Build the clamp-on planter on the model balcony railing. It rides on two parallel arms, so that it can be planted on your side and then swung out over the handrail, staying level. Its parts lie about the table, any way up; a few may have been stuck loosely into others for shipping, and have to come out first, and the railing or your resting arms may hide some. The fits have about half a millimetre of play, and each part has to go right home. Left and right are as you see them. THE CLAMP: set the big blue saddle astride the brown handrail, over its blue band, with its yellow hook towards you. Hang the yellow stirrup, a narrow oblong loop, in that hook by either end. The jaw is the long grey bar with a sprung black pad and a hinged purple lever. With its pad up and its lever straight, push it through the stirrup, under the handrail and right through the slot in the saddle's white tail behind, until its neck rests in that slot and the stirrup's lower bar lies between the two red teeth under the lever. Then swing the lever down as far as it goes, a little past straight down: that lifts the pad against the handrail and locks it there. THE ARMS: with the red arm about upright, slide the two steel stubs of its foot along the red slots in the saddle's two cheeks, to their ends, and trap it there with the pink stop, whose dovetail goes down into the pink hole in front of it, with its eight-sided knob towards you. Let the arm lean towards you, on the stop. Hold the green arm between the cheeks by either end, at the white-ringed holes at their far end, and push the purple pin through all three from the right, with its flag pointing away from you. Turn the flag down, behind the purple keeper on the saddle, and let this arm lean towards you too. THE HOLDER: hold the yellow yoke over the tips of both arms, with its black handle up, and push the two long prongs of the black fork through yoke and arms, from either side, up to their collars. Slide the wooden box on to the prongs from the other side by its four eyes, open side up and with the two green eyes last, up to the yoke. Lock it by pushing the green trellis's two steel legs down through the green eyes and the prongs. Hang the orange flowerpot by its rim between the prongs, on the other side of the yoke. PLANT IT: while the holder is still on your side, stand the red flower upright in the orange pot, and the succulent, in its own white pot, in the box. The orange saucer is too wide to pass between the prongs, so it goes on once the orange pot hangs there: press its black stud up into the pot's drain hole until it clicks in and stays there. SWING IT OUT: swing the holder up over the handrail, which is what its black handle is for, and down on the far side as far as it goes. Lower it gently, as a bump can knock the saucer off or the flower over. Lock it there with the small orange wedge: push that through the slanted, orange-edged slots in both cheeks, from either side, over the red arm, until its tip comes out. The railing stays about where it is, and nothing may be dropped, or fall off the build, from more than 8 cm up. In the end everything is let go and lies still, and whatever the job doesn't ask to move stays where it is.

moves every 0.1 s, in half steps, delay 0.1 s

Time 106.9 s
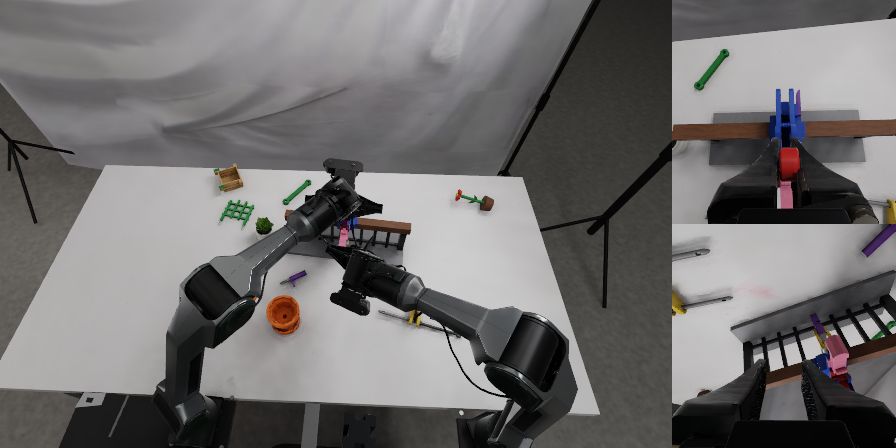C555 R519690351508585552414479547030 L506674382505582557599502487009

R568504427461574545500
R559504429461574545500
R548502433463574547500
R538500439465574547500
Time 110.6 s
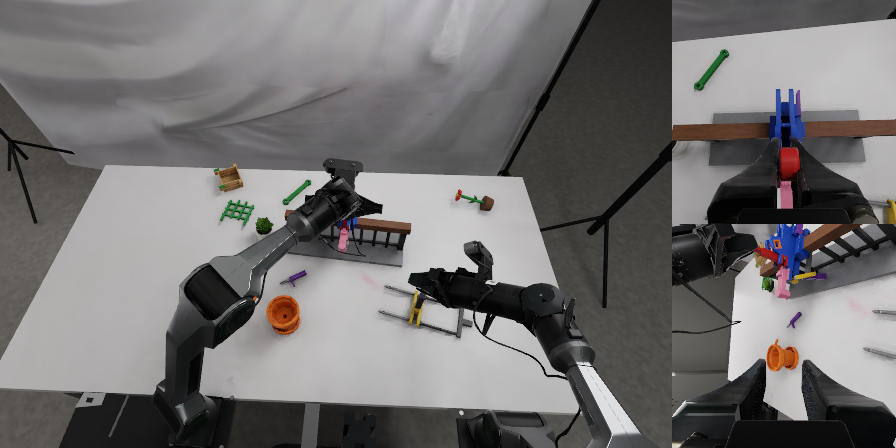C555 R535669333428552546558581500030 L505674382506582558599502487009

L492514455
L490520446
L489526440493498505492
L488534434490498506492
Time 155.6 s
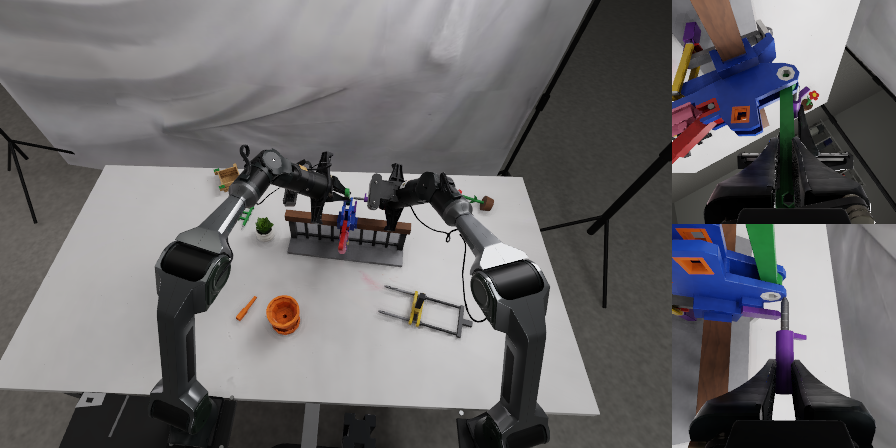C555 R524695399457577547515455588014 L506674391573566518516457589011

R507502495
R510502494
R510502492
R509502490498498500490
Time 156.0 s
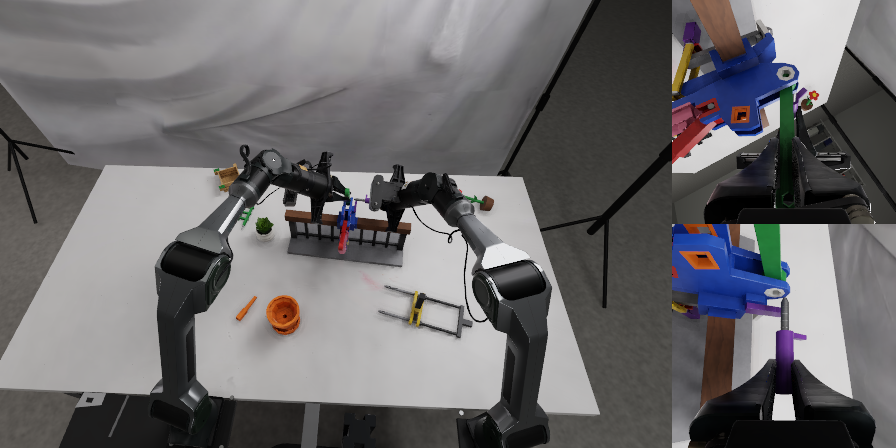C555 R525695398457578546515456589014 L506674391573566518516457589011

R507504489498496502490
R503504488
R497506487
R496504489
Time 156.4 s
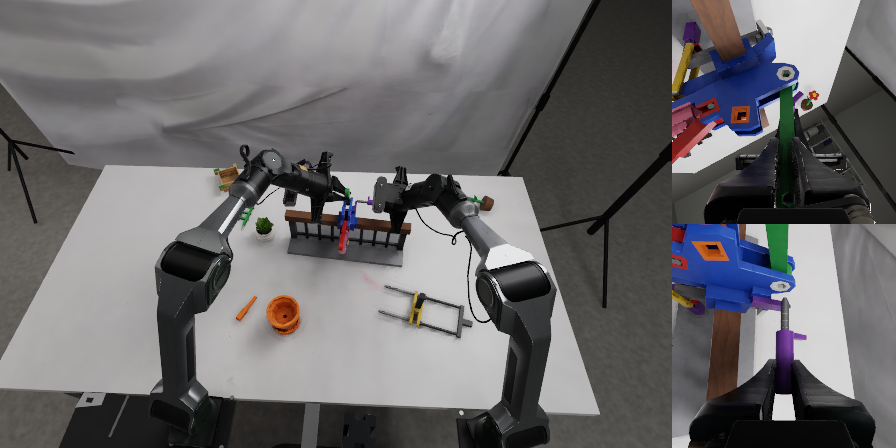C555 R526696397456577545514456589014 L506674391573566518516457589011

R495502495
R495500497
R494500499
R494500499
R494500499
R494500499
R496500499
hold
R492498500500498500490
R487498501
R487498501500496502490
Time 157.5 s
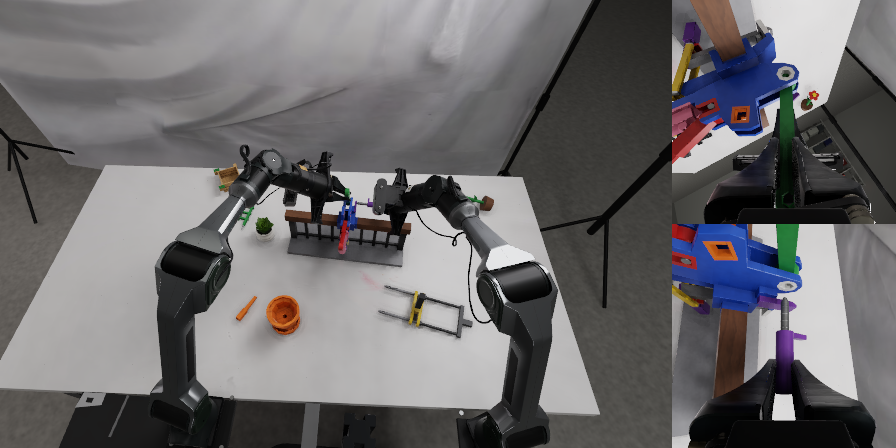C555 R526696396455578545513457589014 L506674391573566518516457589011

R487500501
R485504501
R485508501
R484510498
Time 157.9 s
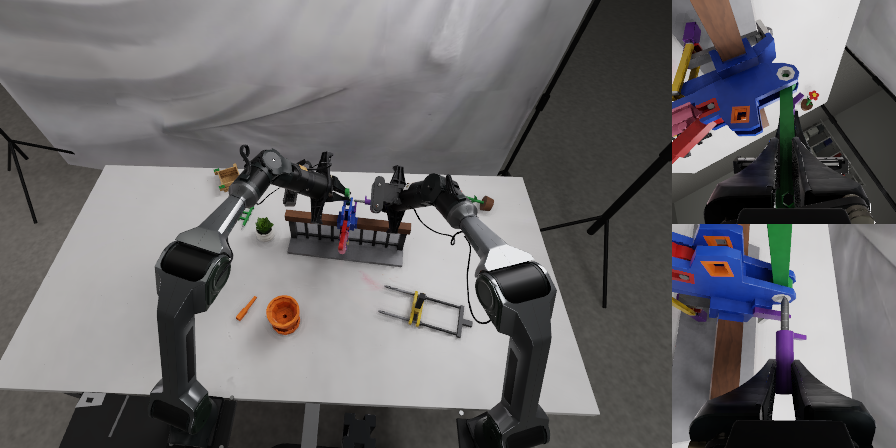C555 R524694396454576545513455588014 L506674391573566518516457589011

R486512499
R482512498
R478512497
R474510496
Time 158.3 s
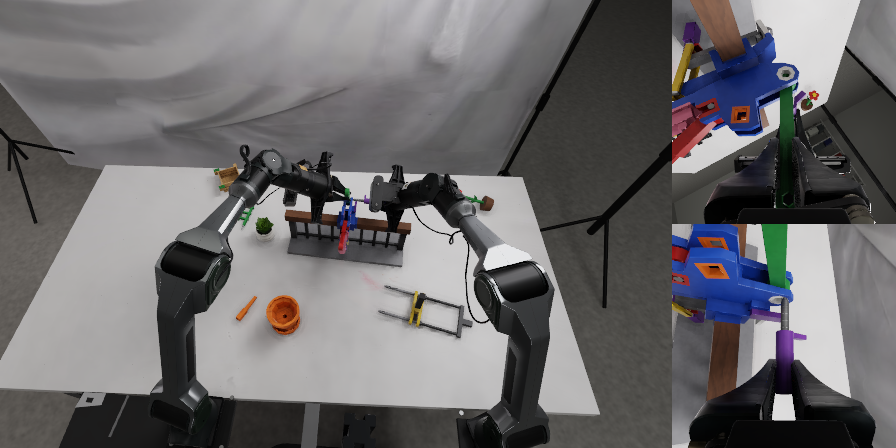C555 R524694397455576546514455588014 L506674391573566518516457589011

R468510497
R462510495
R462510495
R500500500500500500490
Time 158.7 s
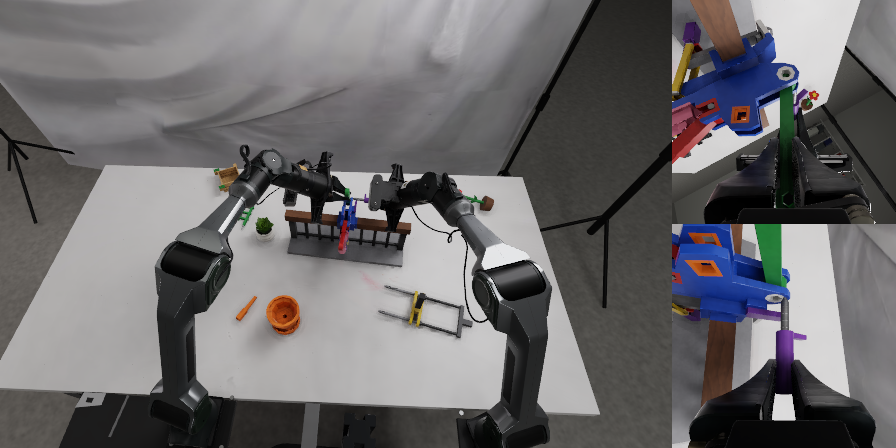C555 R524695398456577546514455588014 L506674391573566518516457589011

R500500500
R496502499
R496502499
R501502496
R508504494
R512504492
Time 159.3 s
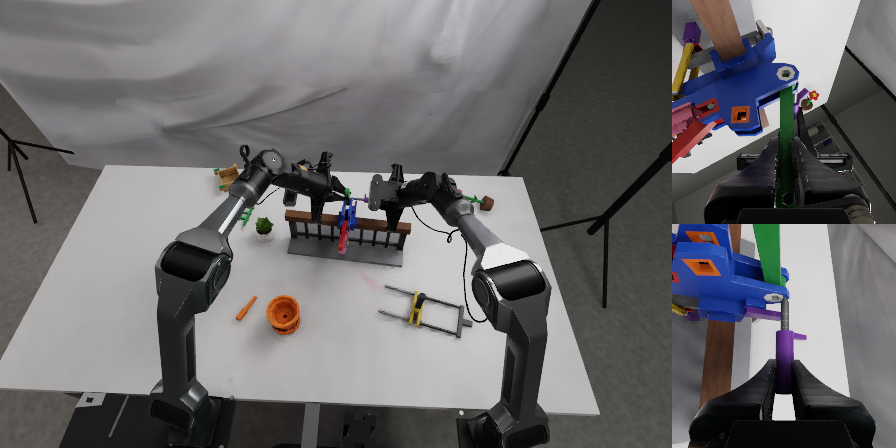C555 R524695398456577546514455588014 L506674391573566518516457589011

R512504492
R512504492498500502490
R512506492496500501490
R510504494
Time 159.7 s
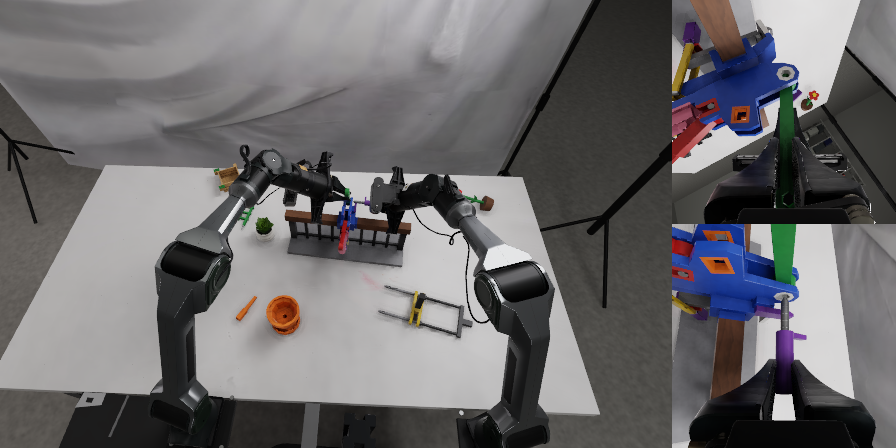C555 R524695396455577545513456589014 L506674391573566518516457589011

R507504495
R507502495
R507502497
R507502497
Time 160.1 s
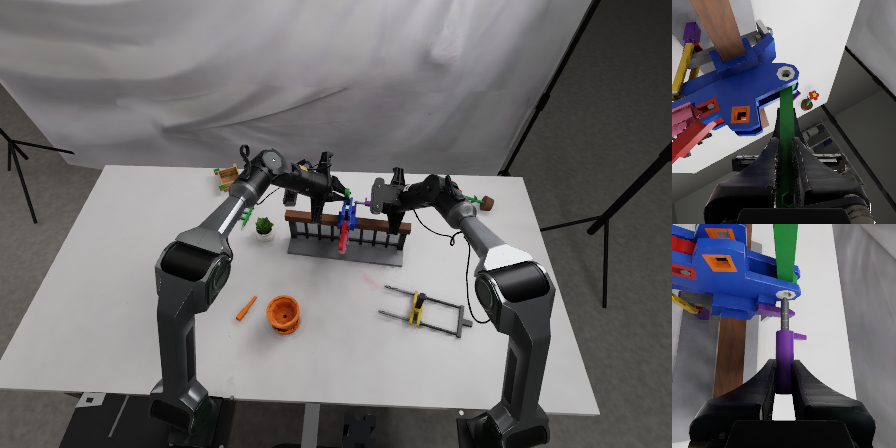C555 R524696396455577544513457589014 L506674391573566518516457589011

R507502497
R507502497
R505502497
hold
hold
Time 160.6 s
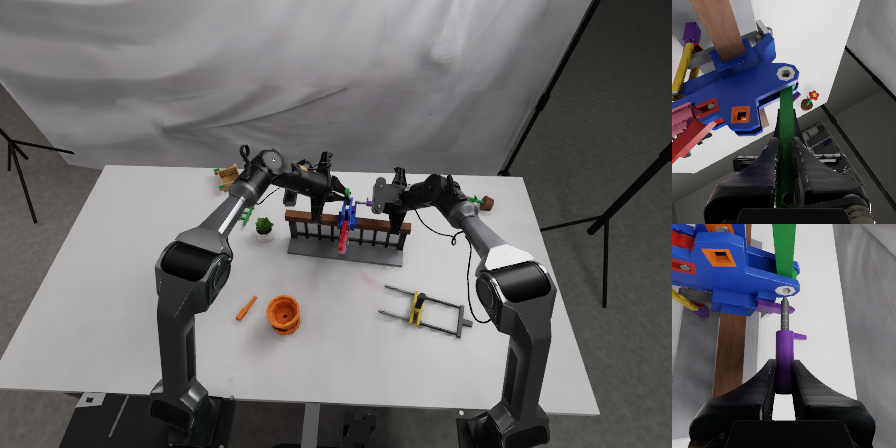C555 R525696396455577544514457589014 L506674391573566518516457589011

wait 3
R500500502
R499498504502498500490
R493498505
R488498506
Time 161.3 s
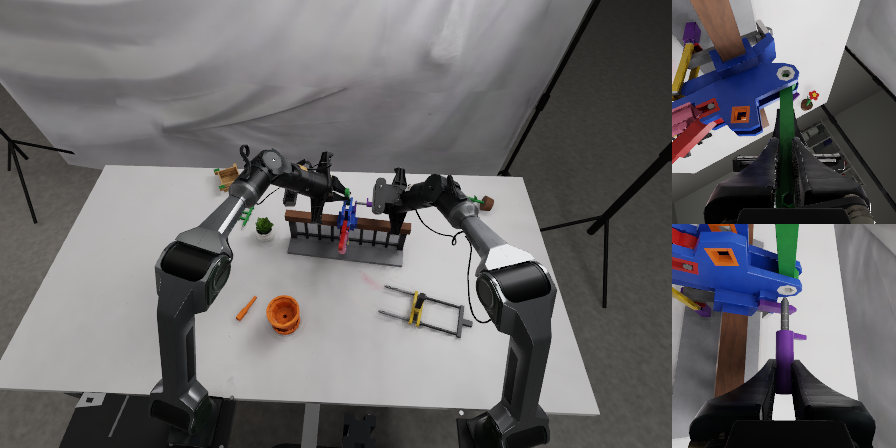C555 R525696396454578544513457589014 L506674391573566518516457589011

R489498504
R485500505
R483502504
R481502504
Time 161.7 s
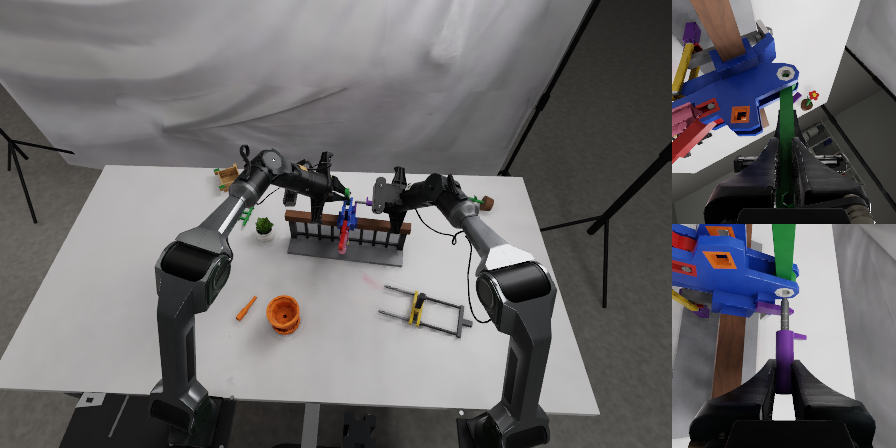C555 R525695396454577544513456589014 L506674391573566518516457589011

R481506504
R481510504
R480510506
R474510504
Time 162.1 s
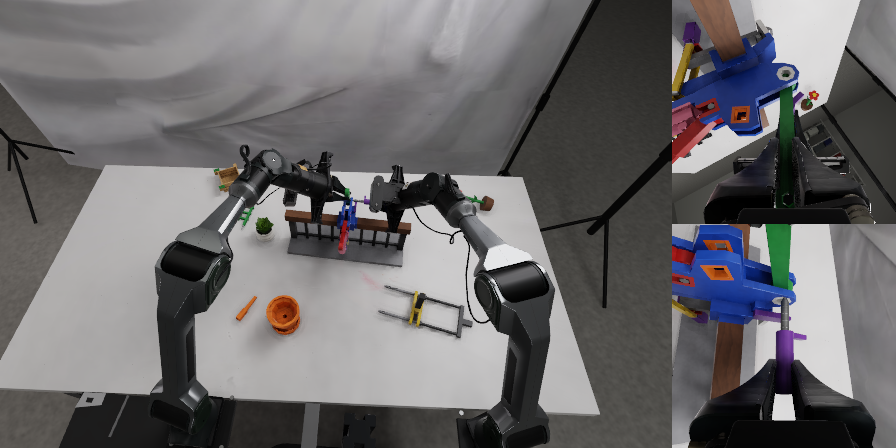C555 R524694396454577545513456589014 L506674391573566518516457589011

R468508505
R467508503
R463508502
R457508500
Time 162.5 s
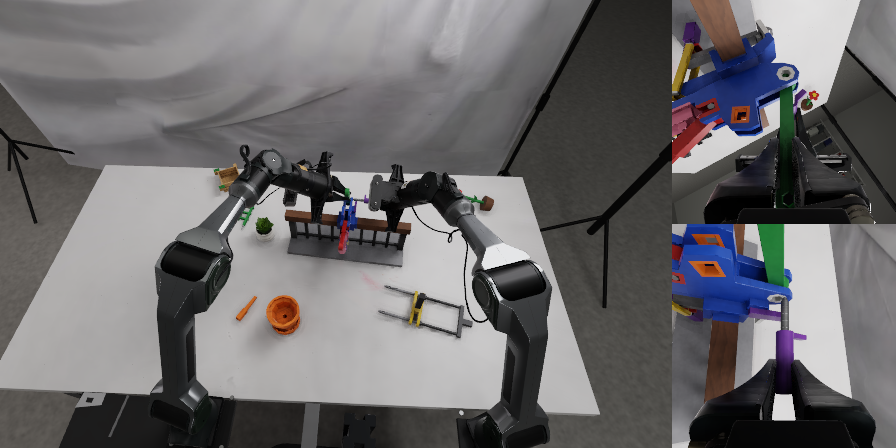C555 R524695398456577545513456589014 L506674391573566518516457589011

R455506498
R500500500500500500490
R500500500
R494502499
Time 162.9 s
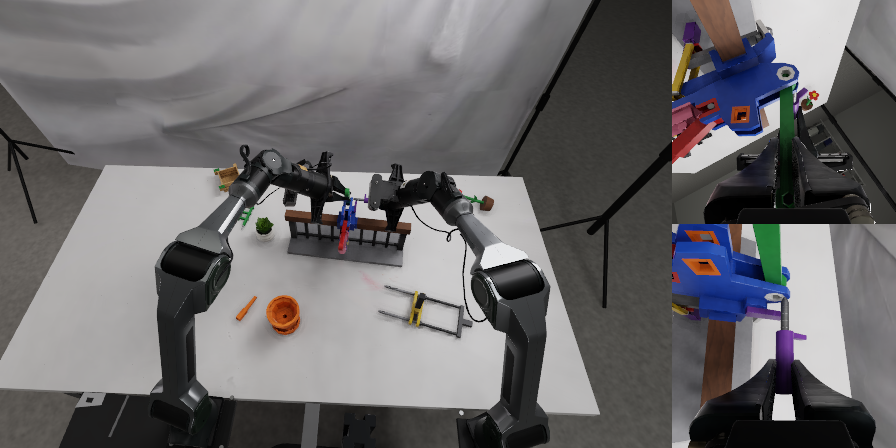C555 R524695398457578545514456589014 L506674391573566518516457589011

R492502498
R493504496
R492506492500498502490
R492506490499496504490
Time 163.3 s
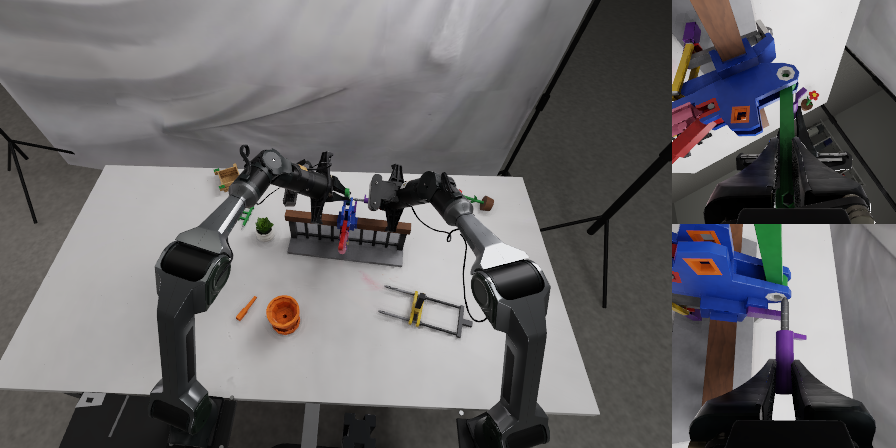C555 R524695398456578545514457589014 L506674391573566518516457589011

R494506490
R495502497
hold
hold
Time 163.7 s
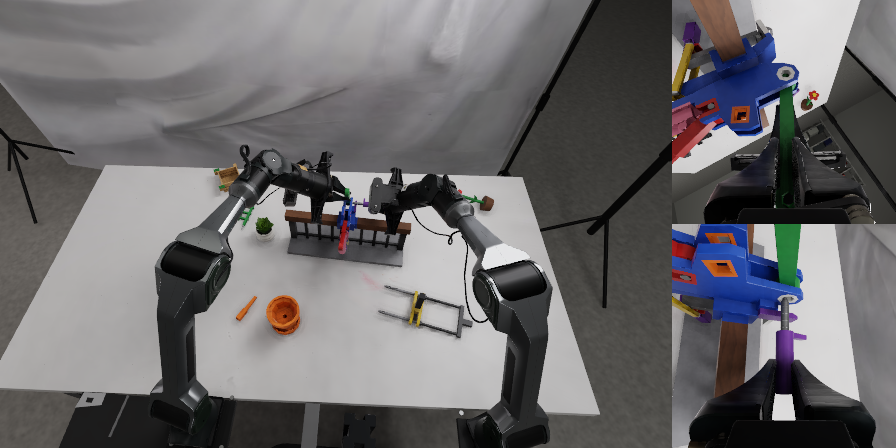C555 R523696396454578543513458590014 L506674391573566518516457589011

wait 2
R495498503
R493498503
R491498504
R490496506
R490496506
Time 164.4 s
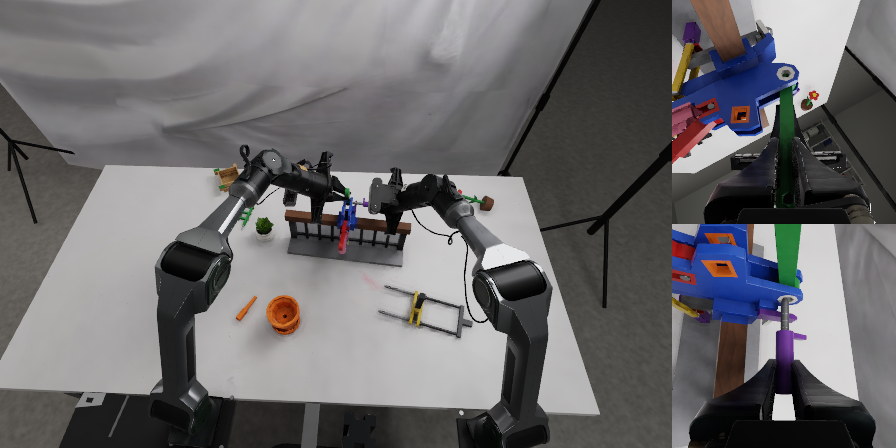C555 R523696396454577544513457590014 L506674391573566518516457589011

R488498506
R487500505
R485500505
R483500504
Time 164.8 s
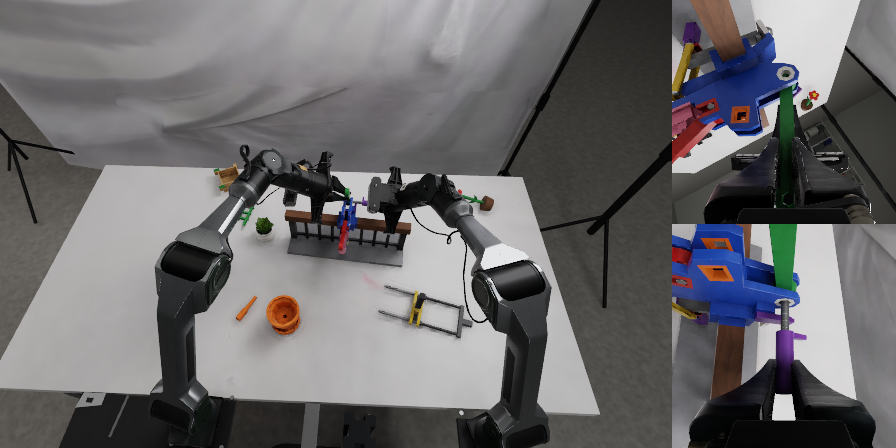C555 R522696397454577544513457589014 L506674391573566518516457589011

R481500504
R481500504
R481498504
R479498503
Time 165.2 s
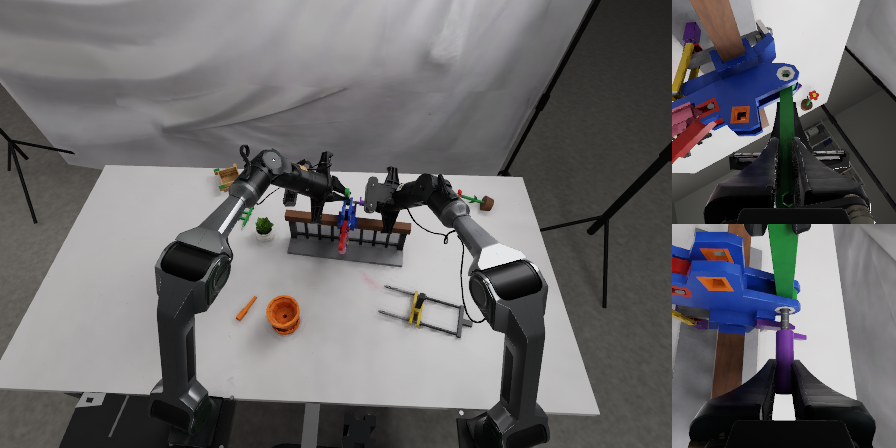C555 R521696397454577544513457589014 L506674391573566518516457589011

R476498505
R472498506
R468498505
R464500506
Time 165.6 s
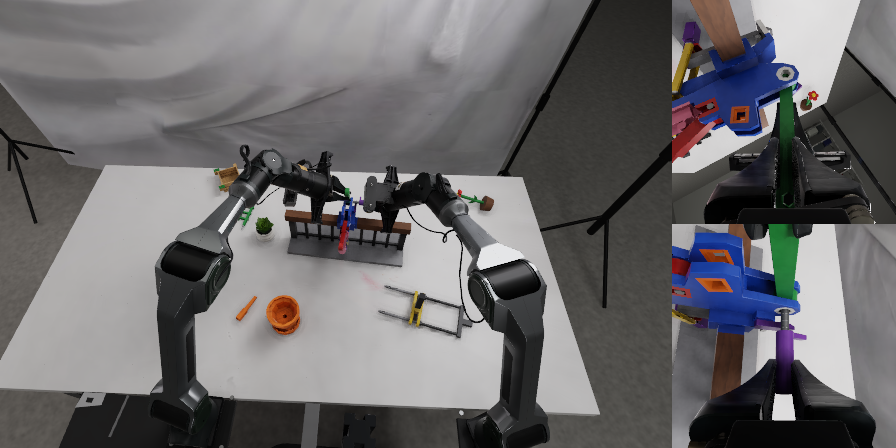C555 R520696397455578544512457590014 L506674391573566518516457589011

R470500506
R480498506
R487498505
R491498504
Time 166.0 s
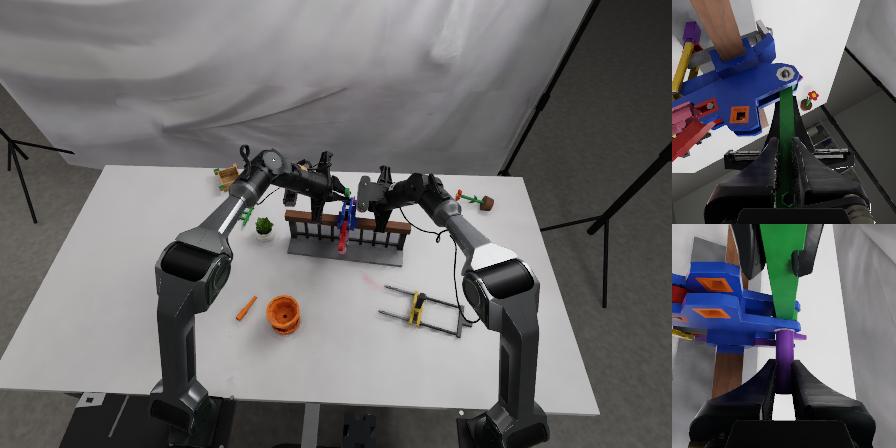C555 R517696397454578544513457589014 L506674391573566518516457589011

R491498504
R491498502
R491498504
R491500502
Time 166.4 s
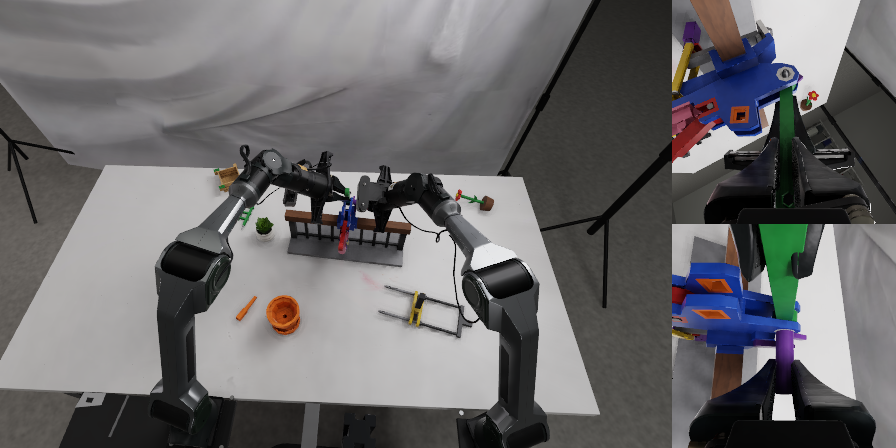C555 R517696397455578544513457590014 L506674391573566518516457589011

R493500503
R493500503
R493500503
R490500500489500502490 L498506491500502500536
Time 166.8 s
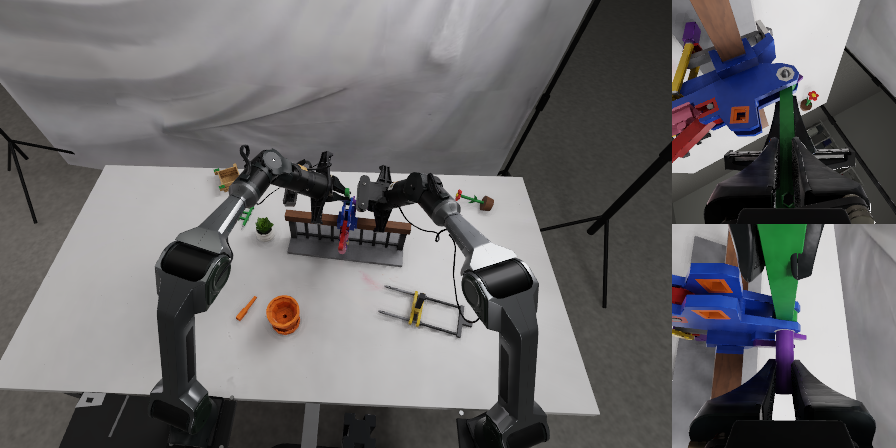C555 R516696397455578543512457590014 L506674391573566518516457589011

R486500499477498503490 L498510483500502500536
R486500497468498505490 L497518477500502500527
R486502497464500506490 L498524475498500500507
R486502497476502507490 L499530477
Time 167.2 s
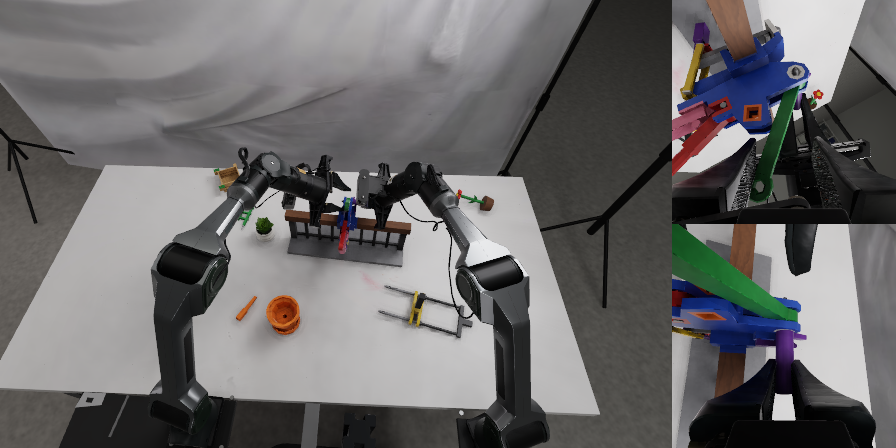C555 R517696397455583532511469595014 L505675388573566517518457589046

R486502499488502506490 L499532475
R485500501497502505514 L502524484
R485500501499500504511 L506514491
R485500501501500504507 L507506495
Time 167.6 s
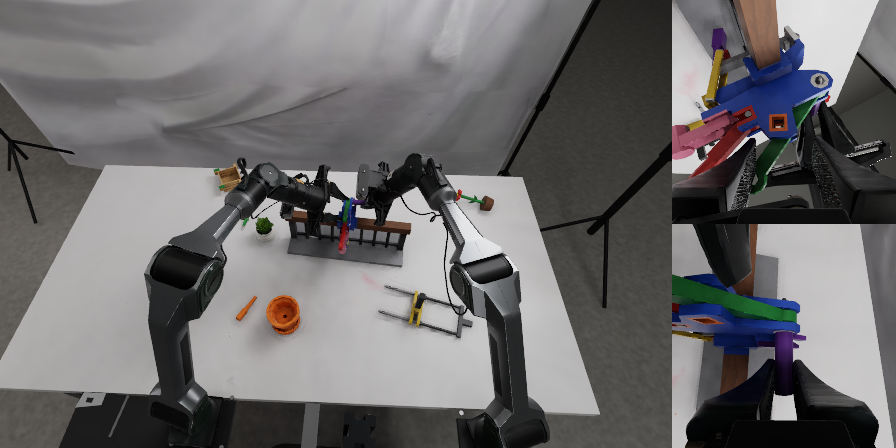C555 R515695397454585527513477596020 L504679385573566517518458589046

R500506498 L507504497
R511508498 L507504497
R515508499 L507504495
R514502501511500496500 L492490492
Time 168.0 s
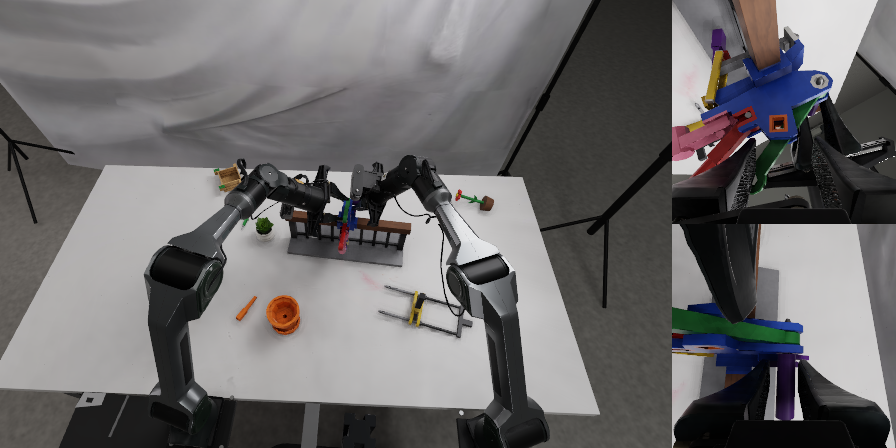C555 R512695396452584527513477596024 L504679385573566517517457589046

R512500503526500496500 L474476488
R509496504540500495500 L460466485
R505488505550500495500 L452462485
R499484506555500494500 L461478489
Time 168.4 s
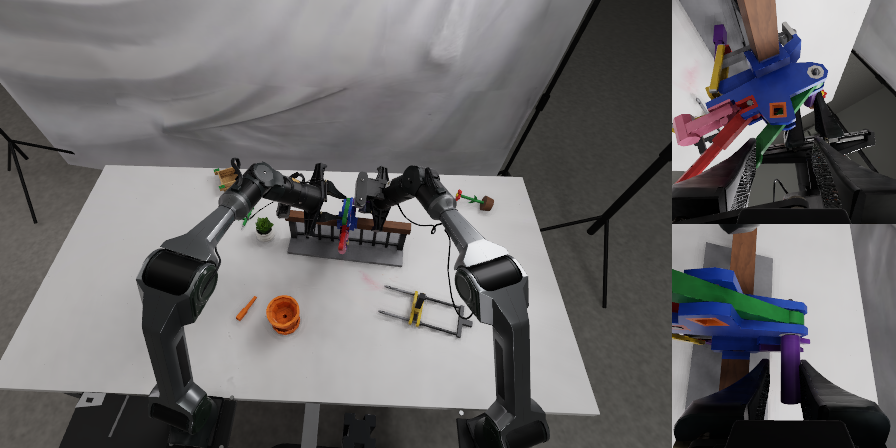C555 R516698397454581537513465593024 L502675383574565519516456588046

R495482505555500494500 L475494494
R497482505553500494500 L484506498
R497484503548498495500 L488510497
R498486502532498495500 L488510497
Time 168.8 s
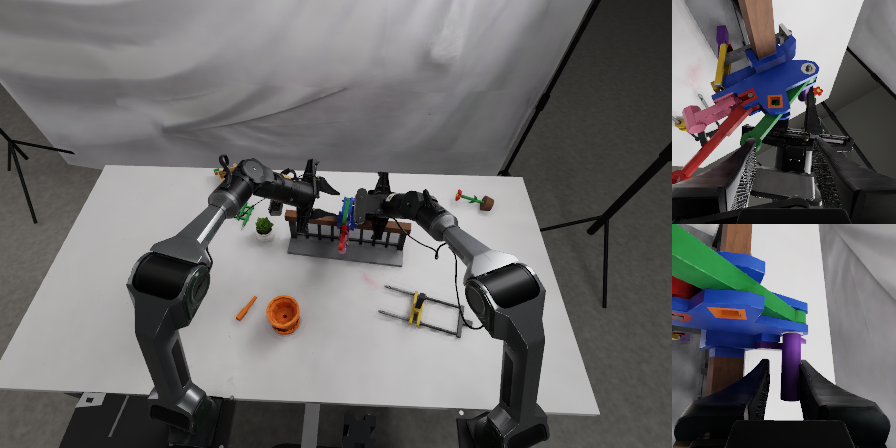C555 R516698398457569558512440579024 L499672383574565519516456588046

R498486502517498498500 L490510498
R496486499506500499477 L492508498
R495486497504500501477 L494504501
R493494494502498500488 L496502501
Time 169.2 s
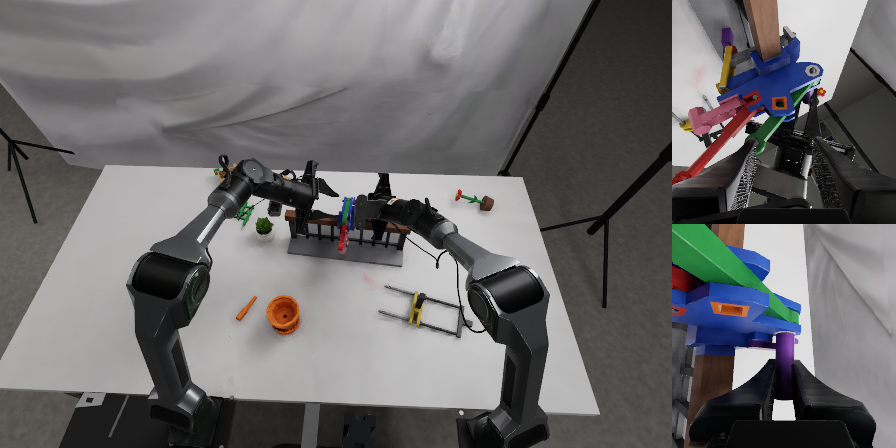C555 R516697399458563565511432572013 L498672382573566518517457588046

R495494495502498500488
R495496495500498500488
R491496496489498502490
R487496495477498503490
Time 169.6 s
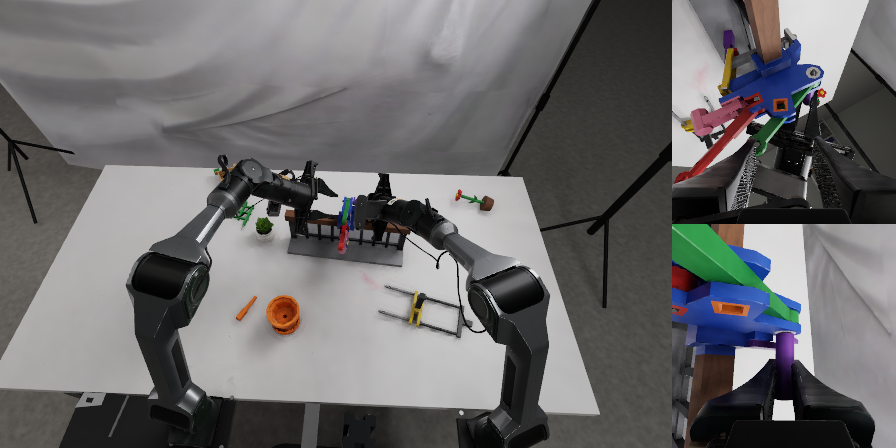C555 R516697399458563565511432572013 L497673382573566518517457589046

R487496495464498504490
R489496495456498506490
R489498493449498507490
R489498493449498509490
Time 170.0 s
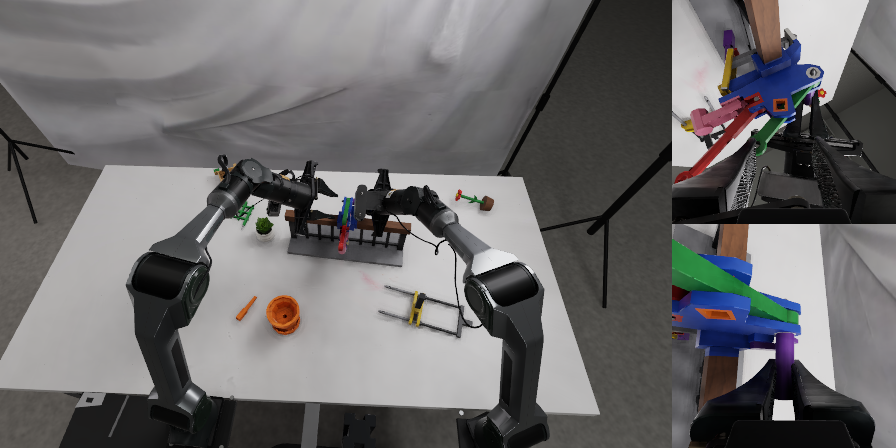C555 R516697398456574552511447584013 L497673382573566518517457589046

R489496493449500509490
R489496493453500508490
R489496495468500507490
R488496497485500505490
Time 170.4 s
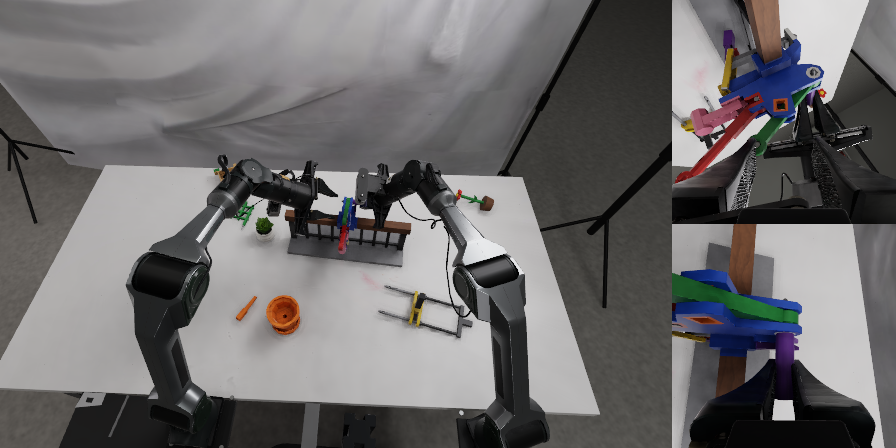C555 R516696397454584530512473595013 L497673382573566518517457589046

R490494500495500503514
R490494500499500504511
R490494500501500504508
R494500501
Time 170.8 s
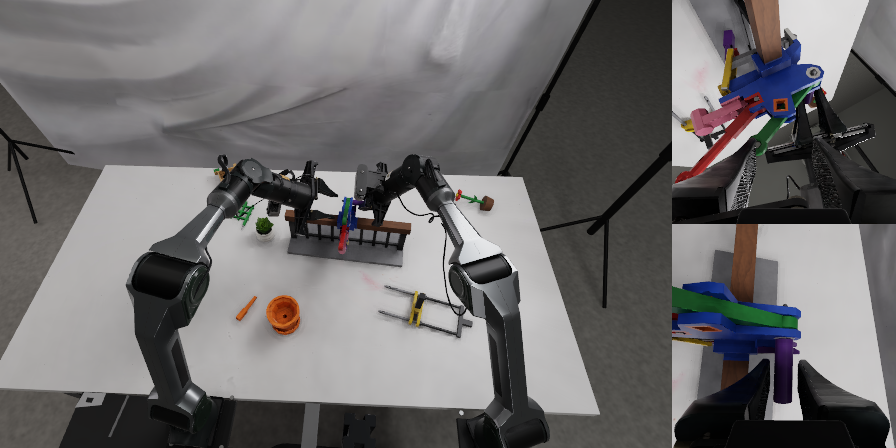C555 R515696397453584527513477596023 L497673382573566518517457589046

hold
hold
R503502503513500499500
R503502503528500496500
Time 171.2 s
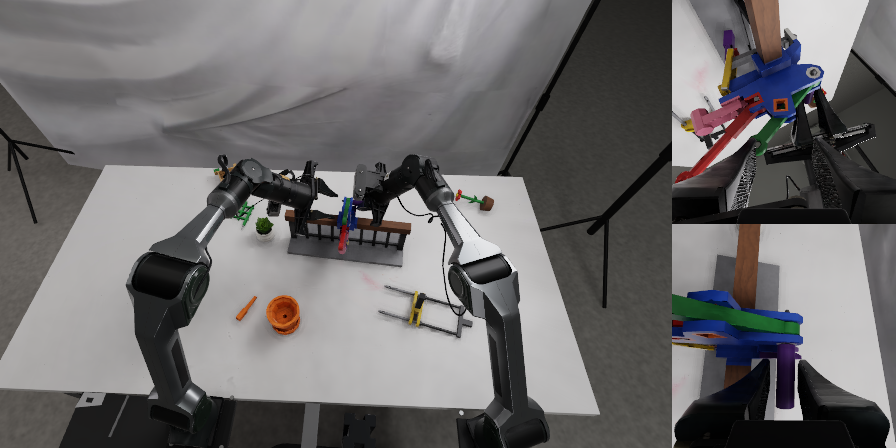C555 R514696396452584527513477596023 L497673382573566518517457589046

R505500505542500495500
R503494507550500495500
R502490509553500494500
R502490509553500494500
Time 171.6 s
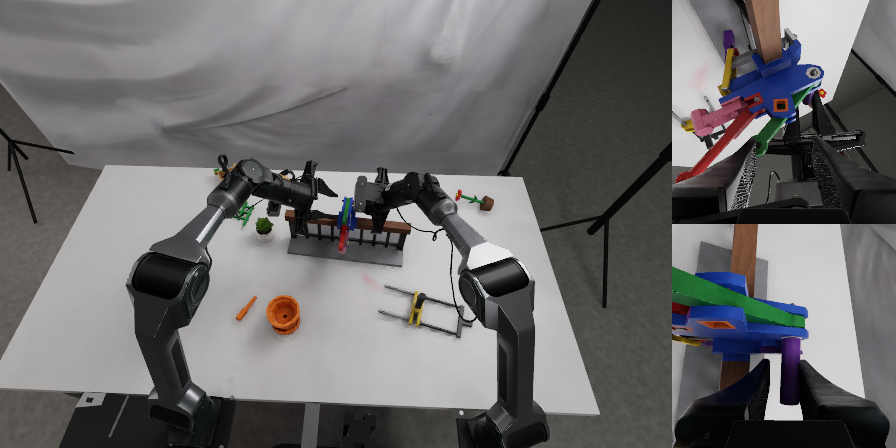C555 R515697397455578543513458590023 L497673382573566518517457589046

R505490507551500493500
R505490507547500492500
R503492505532500495500
R503492505517500498500
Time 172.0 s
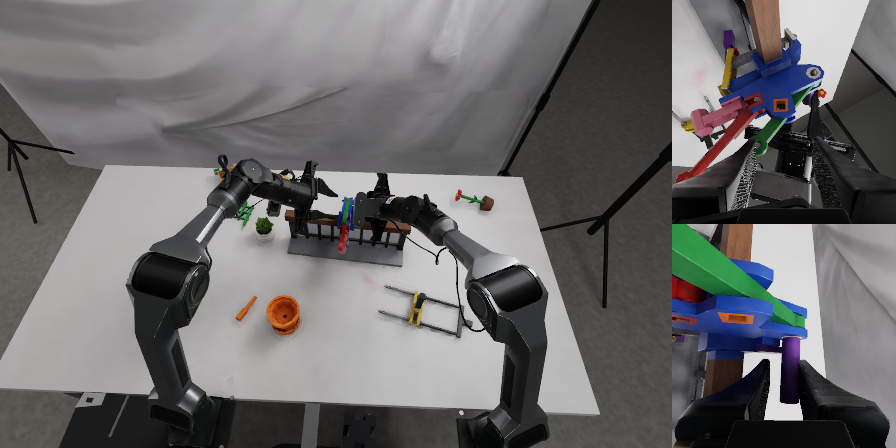C555 R515697398457566562510436576023 L497673382573566518517457589046

R502492502506502499477
R502492500504502499477
R502500498500500498488
R502498498500500498488
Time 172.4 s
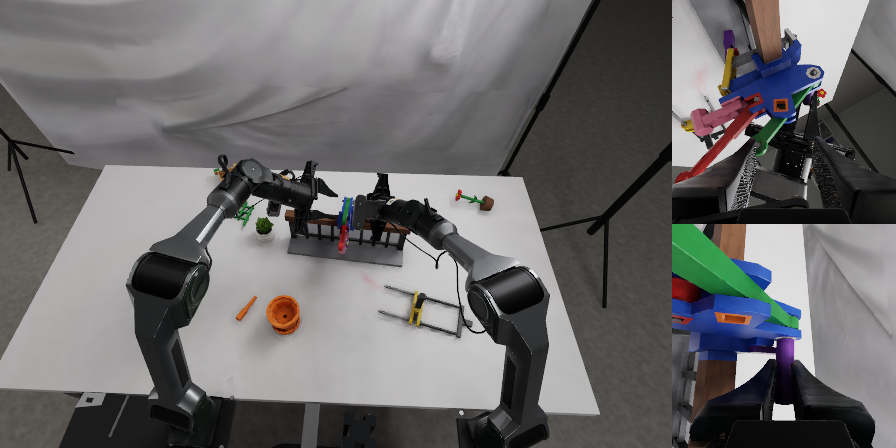C555 R515696399457562565511432572013 L497673382573566518517457589046

R502500498500498498488
R496500499489498502490
R492500498479498501490
R490500498462498506490
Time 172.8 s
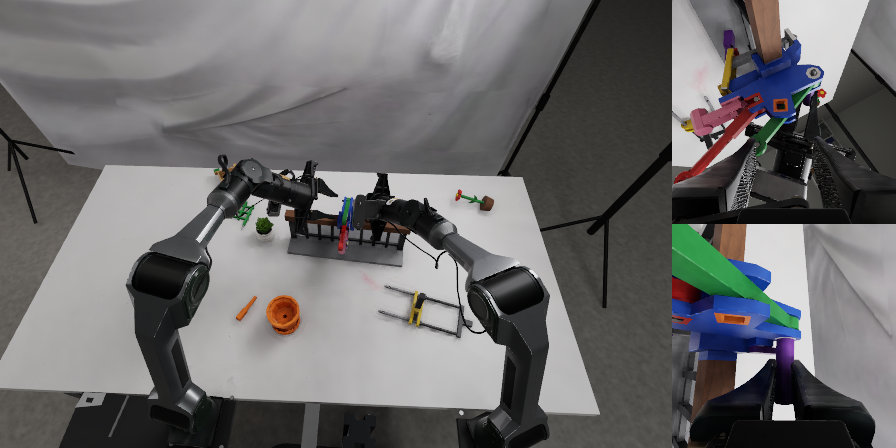C555 R515696399457564564511433574013 L497673382573566518517457589046

R494500499454500506490
R495502495447500506490
R495502495447502506490
R495502495449502507490
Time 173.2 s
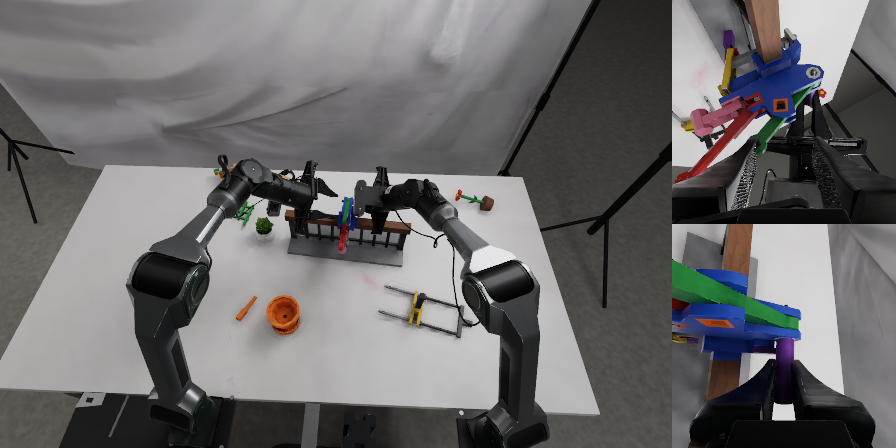C555 R515696398455577546511454588013 L497673382573566518517457589046

R495500497451502509490
R495500497468502507490
R494500499485502505490
R494500501495502505514
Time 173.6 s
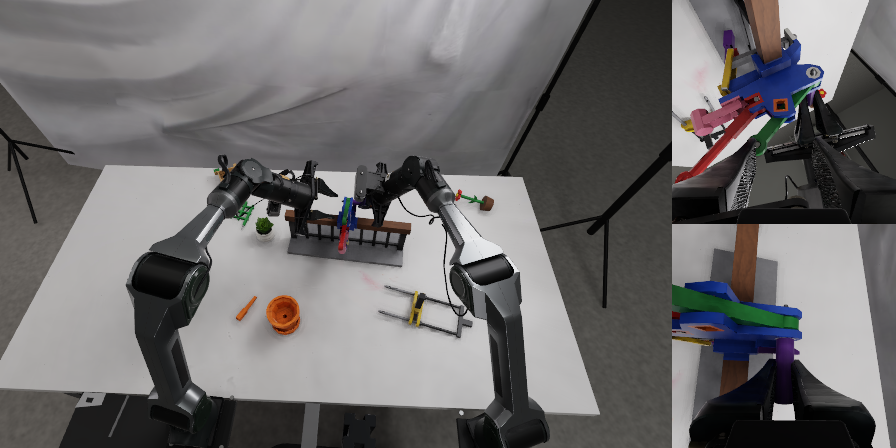C555 R515696397454584528512475596013 L497673382573566518517457589046

R494500501497500503511
R494500501497500503508
R494502499
R497508497
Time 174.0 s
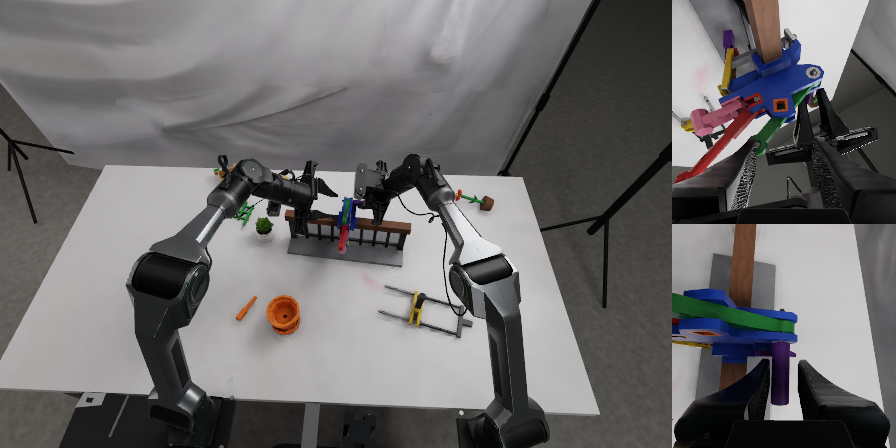C555 R514694397453584528513475596024 L497673382573566518517457589046

R498508498
R500506498
hold
hold
